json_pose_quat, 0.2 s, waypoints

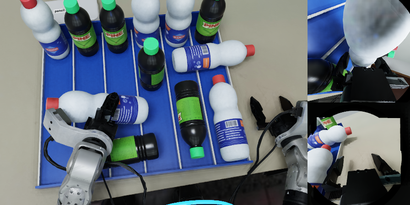R 345 -279 28, 95 15 -26, 8 -96 -25, 83. L 313 114 109, 84 -15 -52, 45 -35 82, 67. Camera 103 27 675, 36 -2 -93, -5 -100 0
{"right": {"position": [0.345, -0.279, 0.028], "rotation": [0.127, -0.794, 0.044, -0.593], "gripper": 0.083}, "left": {"position": [0.313, 0.114, 0.109], "rotation": [0.330, 0.739, 0.465, 0.359], "gripper": 0.067}}

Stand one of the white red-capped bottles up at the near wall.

{"left": {"position": [0.315, 0.125, 0.130], "rotation": [0.340, 0.756, 0.326, 0.454], "gripper": 0.027}}
